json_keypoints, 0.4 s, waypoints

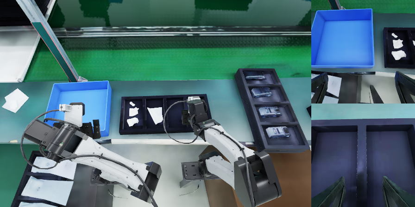R 271 -166 60, 66 0 -75, 0 -100 0, 55. L 146 287 255, 69 8 -72, 6 -100 -5, 98. Camera -127 36 859, 50 -3 -86, -5 -100 1
{"right": {"points": [191.7, -165.5, 149.7, 271.6, -128.2, 60.1, 271.3, -203.1, 60.0]}, "left": {"points": [62.6, 278.4, 340.7, 149.4, 228.5, 251.9, 142.4, 346.4, 257.6]}}

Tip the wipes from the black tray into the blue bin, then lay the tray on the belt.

{"right": {"points": [191.7, -165.4, 149.6, 271.6, -128.5, 60.0, 271.4, -202.6, 59.9]}, "left": {"points": [62.4, 277.3, 340.9, 150.6, 226.2, 254.3, 144.6, 344.1, 259.1]}}
